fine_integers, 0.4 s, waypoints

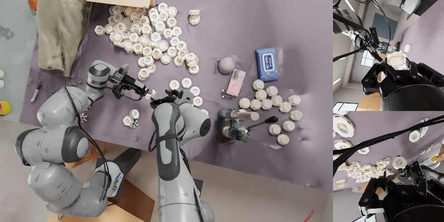R 539 8 221, 30 64 -71, -63 69 36, 84. L 538 59 161, -29 -96 -6, -25 14 -96, 64. Camera 469 -99 1025, 0 6 -100, 19 -98 -6
53902,772,22110,-7448,23937,7737,8445,53790,5948,16113,-44,-20420,18373,6356

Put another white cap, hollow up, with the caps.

54036,758,21973,-7402,23987,7645,8488,56561,5363,16737,1412,-17633,18430,2290
